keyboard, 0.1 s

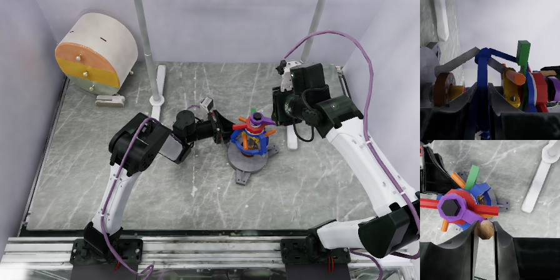R 216 700 500, -22 72 66, 96 3 29, 18. L 130 842 534, 96 -4 29, -5 -100 4, 12. Camera 954, 3 86 51, 100 -4 0

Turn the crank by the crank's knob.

R> a1 s5 x18 L> d1 s1 x12
